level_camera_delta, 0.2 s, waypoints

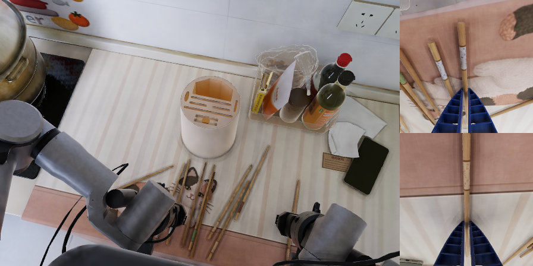R 248 863 98, 5 98 20, -97 0 26, 7. L -88 863 135, 6 98 20, -95 -1 32, 7. Camera 875, 0 93 38, 100 0 0

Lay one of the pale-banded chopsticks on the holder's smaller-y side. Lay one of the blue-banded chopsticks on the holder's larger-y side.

R501499500500500500493 L501500498499501500493
